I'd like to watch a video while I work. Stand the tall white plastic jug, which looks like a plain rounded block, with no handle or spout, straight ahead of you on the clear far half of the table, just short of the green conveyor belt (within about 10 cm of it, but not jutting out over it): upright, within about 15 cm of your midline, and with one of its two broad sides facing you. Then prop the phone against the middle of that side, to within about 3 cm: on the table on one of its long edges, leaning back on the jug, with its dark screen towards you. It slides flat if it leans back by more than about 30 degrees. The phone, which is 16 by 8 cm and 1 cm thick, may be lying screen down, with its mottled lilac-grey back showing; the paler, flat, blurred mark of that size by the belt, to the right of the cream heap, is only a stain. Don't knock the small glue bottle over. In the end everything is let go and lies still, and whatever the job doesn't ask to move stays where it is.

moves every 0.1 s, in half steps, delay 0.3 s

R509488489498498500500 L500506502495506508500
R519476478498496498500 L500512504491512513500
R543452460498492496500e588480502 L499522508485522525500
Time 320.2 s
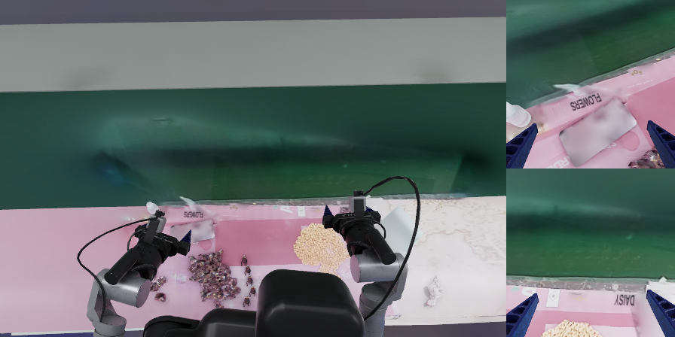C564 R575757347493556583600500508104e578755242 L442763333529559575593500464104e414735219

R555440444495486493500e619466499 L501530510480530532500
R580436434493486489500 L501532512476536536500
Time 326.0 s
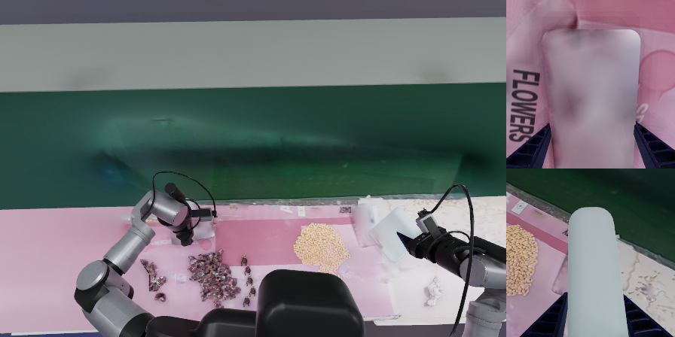C564 R621762328468570563585493551045e623729226 L447809341517598504519501402076e411723282

R498502500500500500479
R496486500 L500490500
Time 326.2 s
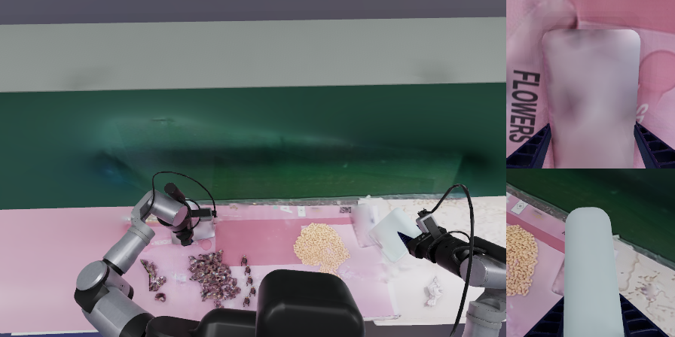C564 R621762328468570563585493551042e623729226 L447809341517598504519501402076e411723281

R492470501 L500478500
R463452508500492498490 L500456500
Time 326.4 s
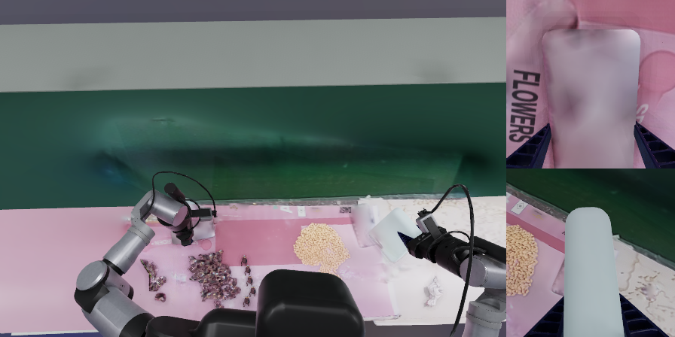C564 R621762328468570563585493551042e623729226 L447809341517598504519501402076e411723281

R438438517502486496490 L496440504
R397452523500474496490 L514432498498494496490
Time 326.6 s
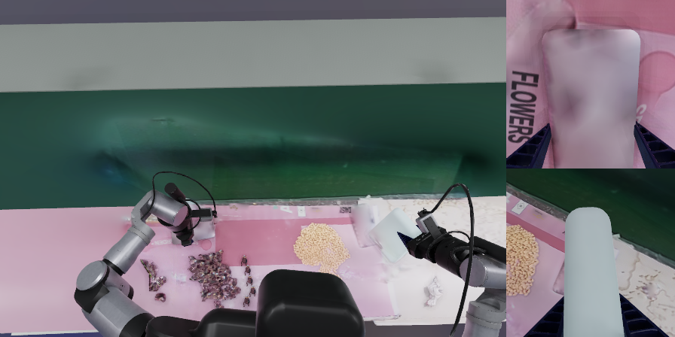C564 R620761327468571563586494551042e623729227 L448808341518598503519500402076e411723281

R375472524498468496490 L530430487497488490490
R360478525498464498490 L549438473496482483490
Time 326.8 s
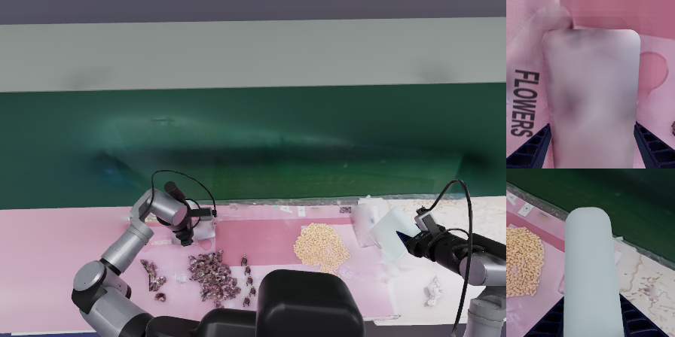C564 R616757328467572561584494553042e625727229 L448804340518598503519499402076e410721281

R364478525500464496490 L556446464492478481490
R364478525502466498490 L563450457490478481490
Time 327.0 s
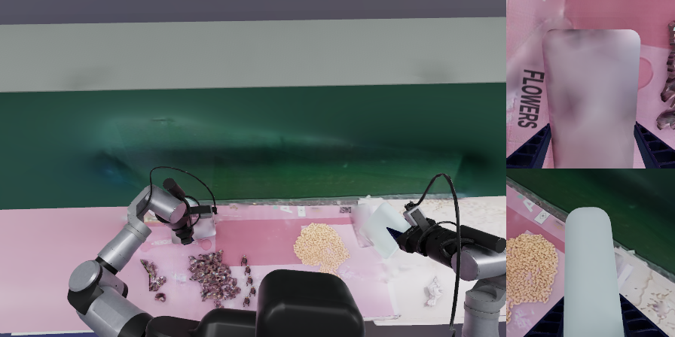C564 R606753330462573557579493561042e626726233 L450797339520598502522498403076e409719281

R365482523500466498490 L561450460490476481490
R363484523502464500490 L563450459488478479490
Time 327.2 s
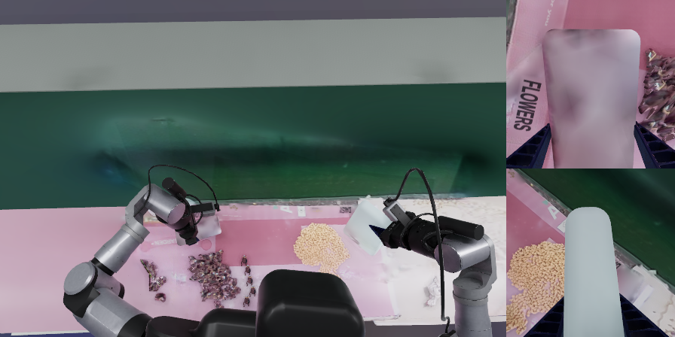C564 R592752332456574551571494570042e626725240 L456791336527596502529493405076e407718280

R364486525502466500490 L561450458488478481490
R366492525502466502490 L563450461488478481490
